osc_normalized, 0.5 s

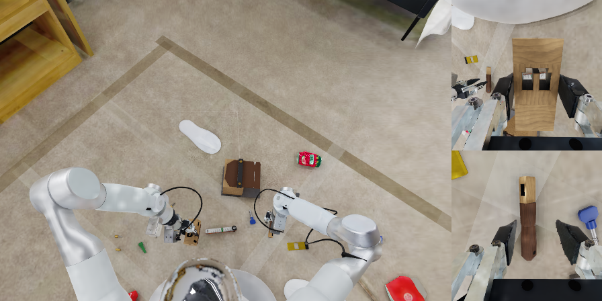R 380 -280 62, -8 5 -100, 23 97 3, 45. L 298 82 268, -22 -44 -87, 10 88 -47, 44. Camera 80 -30 1531, 43 -2 -90, -1 -100 2

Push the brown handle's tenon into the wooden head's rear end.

[0.001, -0.061, -0.012, -0.042, 0.005, 0.027, 0.03, 0.000, 0.000, 0.000, 0.000, 0.000, 0.000, 1.00]
